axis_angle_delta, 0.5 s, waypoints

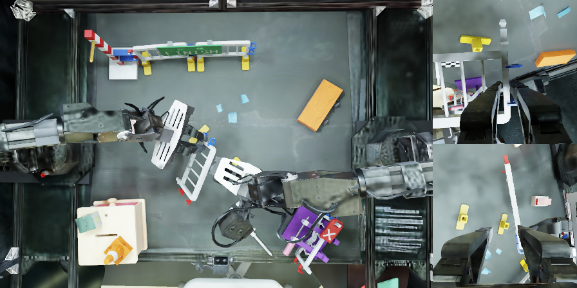R -44 -2 200, 4 54 -84, 42 76 50, 33. L 25 42 155, -11 -60 -79, 91 -38 16, 8. Camera 8 -8 853, 2 3 -100, 0 -100 -3

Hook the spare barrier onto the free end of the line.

right position: 2.6 3.0 -0.2; rotation: 0.02 -0.65 0.76 22.2; gripper: 3.2
left position: 0.4 2.9 -3.1; rotation: 0.10 0.58 0.81 24.0; gripper: 0.0
